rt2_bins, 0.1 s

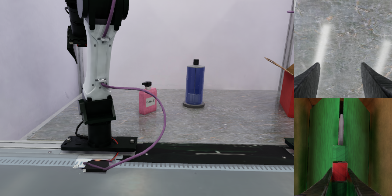R 356 -452 167, 71 -29 -64, -37 -93 1, 14. L 254 420 223, 61 16 -78, 25 -97 0, 43. Camera -551 157 300, 96 4 -26, 4 -100 0

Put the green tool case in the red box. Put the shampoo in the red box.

0 128 128 128 128 128 128 255 128 128 128 128 128 128 124
